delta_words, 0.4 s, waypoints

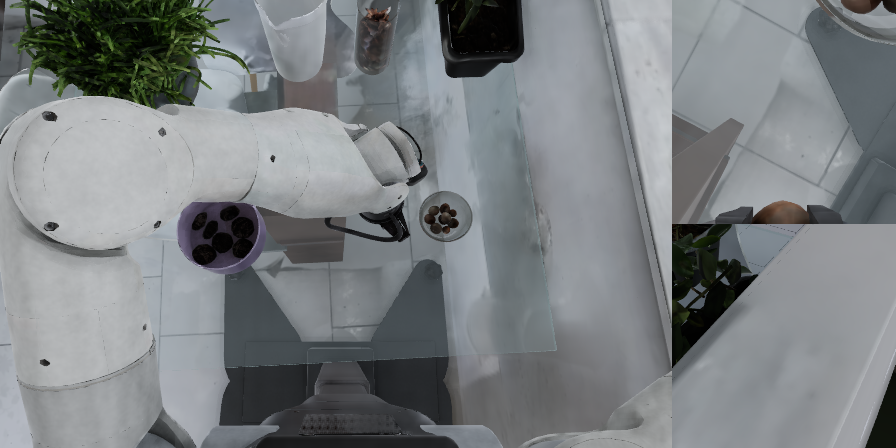R 514 446 404, -41 56 72, 87 -1 49, 79. L 78 746 192, 17 99 2, 50 -6 -87, 17. Camera 855, 0 97 22, 100 0 0

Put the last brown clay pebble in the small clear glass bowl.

R open 1 L right 94 down 17 away 5 tipaway 1 cw 4 tipright 3 close 13
